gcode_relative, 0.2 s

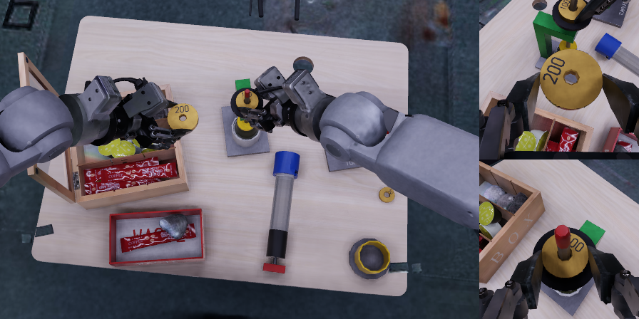R 574 15 202, 39 55 -74, 81 -58 0, 44. L 508 132 257, 38 -55 -74, -82 -57 0, 56. Camera 169 -5 1165, 29 3 -96, 9 -100 0

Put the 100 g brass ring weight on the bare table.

T1 G91 G1 X-0.1 Y-0.3 Z19.0 A0.0 B0.0 C0.0 S0.0
T2 G91 G1 X0.0 Y0.0 Z0.0 A0.0 B0.0 C0.0 S15.2
